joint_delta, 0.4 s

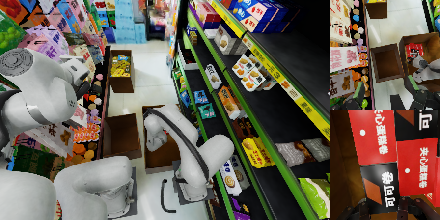R joints 29 93 -3 -97 1 195 32, 399 -42 -1042, 10 0 -100, -3 -100 0, 47. L joints 5 -63 6 -160 1 126 10, 350 275 -231, 49 -1 -87, -1 -100 0, 88. Camera -98 19 259, 54 -15 -83, -16 -99 7

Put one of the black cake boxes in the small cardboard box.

R500500500500500501500457
